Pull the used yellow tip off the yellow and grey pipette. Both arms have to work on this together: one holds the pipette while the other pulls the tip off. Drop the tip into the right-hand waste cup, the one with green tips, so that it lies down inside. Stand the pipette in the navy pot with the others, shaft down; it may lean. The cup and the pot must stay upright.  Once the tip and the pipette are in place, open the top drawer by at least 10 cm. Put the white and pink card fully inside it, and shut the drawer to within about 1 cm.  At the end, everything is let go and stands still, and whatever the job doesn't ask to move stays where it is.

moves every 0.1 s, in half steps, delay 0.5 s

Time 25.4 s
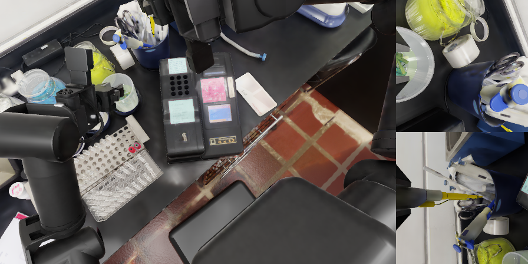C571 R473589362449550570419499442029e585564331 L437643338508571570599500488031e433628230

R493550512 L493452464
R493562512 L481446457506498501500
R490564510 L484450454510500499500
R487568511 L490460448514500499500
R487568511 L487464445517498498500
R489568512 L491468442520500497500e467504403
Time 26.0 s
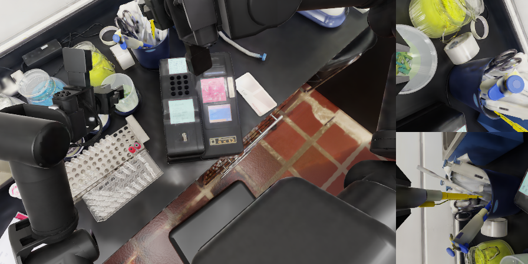C571 R472597365449550570419499442029e584567332 L437636332509571570599500488031e429626226

R489568512 L489468441522498498500e462492389
R490564510e486540504 L486480444515498502500
R491560508e486538504 L495480451514500499500
R489552508 L494484467510500499500
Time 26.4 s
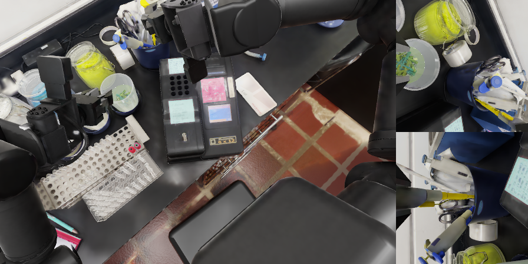C571 R469610368449550570419499442029e582573333 L436627322510562578599499487031e423625214

R489544508 L497492477505500498500e488484452
R493532505 L499496490e488480468
R495524502 L498504495
R497510501 L503504499
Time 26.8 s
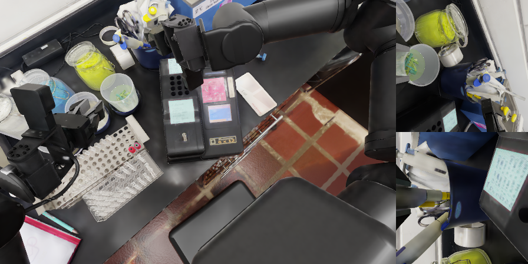C571 R467623370449550570419499442029e580579334 L434622312510552585599500488031e419624198

R498508499
R499508497
R499506497
R499502497
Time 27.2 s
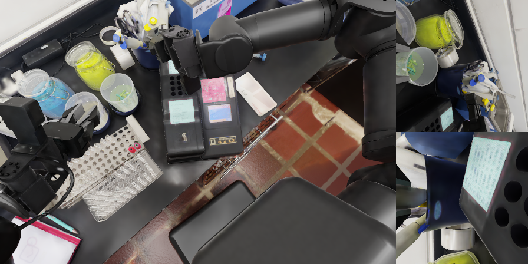C571 R466628371449550570419498442029e578582334 L433621310510550586599500488031e418623192

R497502496
R499502497
hold
hold
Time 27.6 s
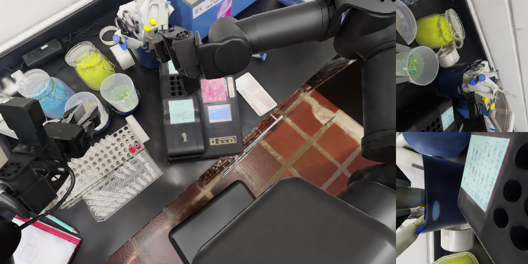C571 R466629372449550570419498442029e578582334 L433621310510550586599500488031e418623192

hold
R500500500501500498516
R500500500501500498516
R500498500500500500514
R499496502502500501505
R499496502
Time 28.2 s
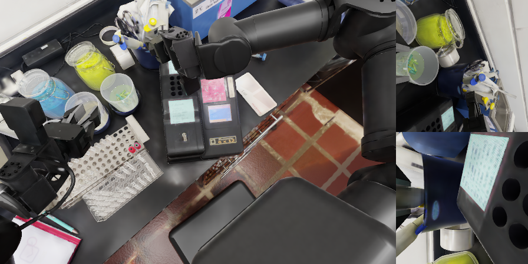C571 R466629371449550570419499442029e578582334 L433621310510550586599500488031e418623192

hold
hold
hold
R507494492
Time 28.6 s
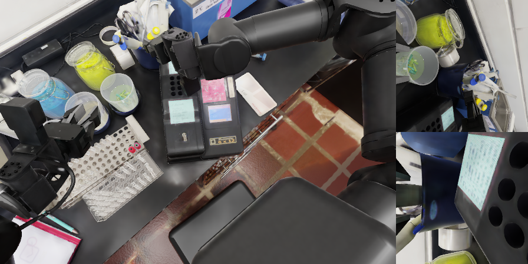C571 R466629371449550570419499441044e578582334 L433621310510550586599500488031e418623192

R513488485
R527472465
R536460449
R547462441496502503500
R557470440493504505500
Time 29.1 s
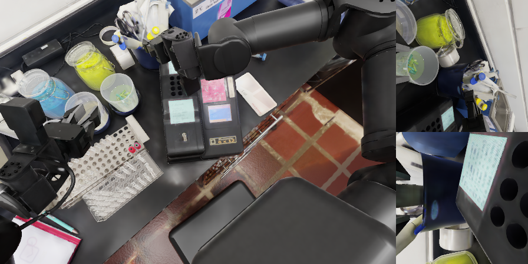C571 R467629370449550570419499442044e580582334 L433621310510550586599500488031e418623192

R579500446482512511500
R596528451472520514500
R607546452467522514500
R607544452469524515500
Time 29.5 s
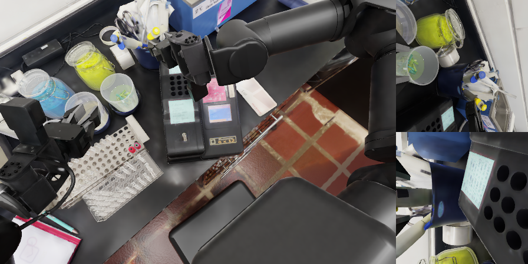C571 R474623361450551570418499443044e587581333 L433621310510550586599500488031e418623192

R610546452468524512500e598526447
R608550451468522512500
R609546453467524514500
R611546450467524514500
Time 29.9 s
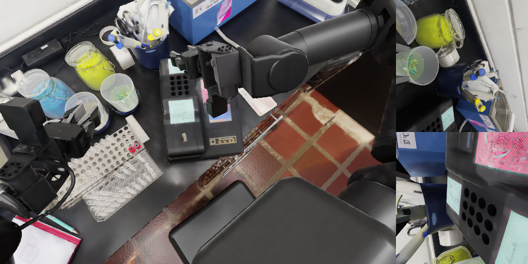C571 R493626351454558567412481455044e603583328 L433621310510550586599500488031e418623192

R610546452467524514495
R612548453467526514495
R611544454468526512500
R613544451468526512500
